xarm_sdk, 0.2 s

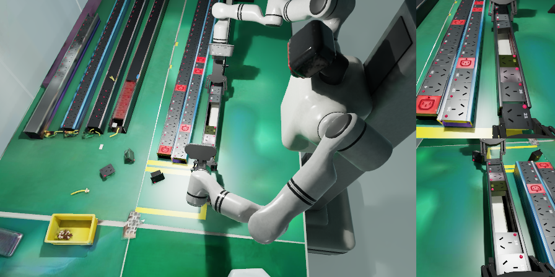R 322 -262 70, 1 57 -82, 100 -1 0, 61. L 324 90 59, 1 -64 -77, -100 1 -1, 48. Camera 262 546 1014, 6 -51 -86, -99 -11 0
right.set_servo_cartesian([322.1, -262.2, 70.3, -179.9, -35.0, 89.3])
right.set_gripper_position(836)
left.set_servo_cartesian([323.9, 89.9, 58.9, -178.9, -39.6, -91.1])
left.set_gripper_position(664)

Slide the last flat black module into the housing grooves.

right.set_servo_cartesian([322.0, -262.1, 70.4, -179.8, -35.0, 89.1])
right.set_gripper_position(281)
left.set_servo_cartesian([324.4, 87.3, 60.1, -179.6, -39.1, -90.6])
left.set_gripper_position(623)
